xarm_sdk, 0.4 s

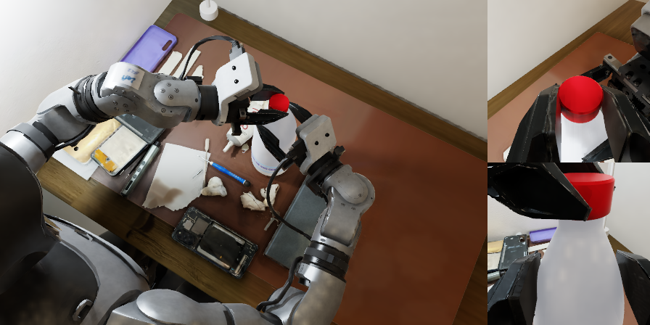R 351 -131 196, 42 91 -9, 91 -42 1, 57. L 350 -132 245, 56 -76 -34, -80 -60 0, 29. Camera 88 -199 755, 29 14 -95, 45 -89 1
right.set_servo_cartesian([350.8, -130.9, 195.8, 173.0, -85.0, 72.3])
right.set_gripper_position(605)
left.set_servo_cartesian([350.0, -132.4, 244.7, -179.9, -70.3, -53.6])
left.set_gripper_position(311)

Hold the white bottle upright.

right.set_servo_cartesian([348.7, -130.9, 192.6, 180.7, -85.0, 70.8])
right.set_gripper_position(173)
left.set_servo_cartesian([348.1, -134.1, 238.5, -180.6, -69.4, -72.9])
left.set_gripper_position(0)
